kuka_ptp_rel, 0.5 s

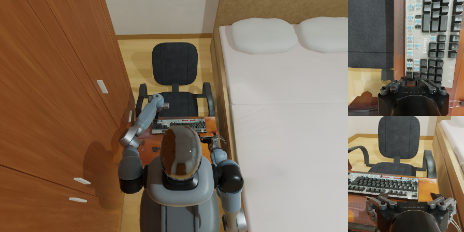R joints -89 80 30 116 6 -31 -5, 410 -205 140, 79 13 -60, 15 -99 -2, 104. L joints 11 -78 17 -48 53 26 81, 571 175 53, 1 11 -99, -100 -3 -1, 19. Camera -166 15 1526, 46 1 -89, -1 -100 -1

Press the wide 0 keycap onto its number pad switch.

L: PTP_REL {A1 4.85, A2 2.49, A3 2.01, A4 -11.81, A5 5.07, A6 10.58, A7 0.37}
L: GRIP(23.8)
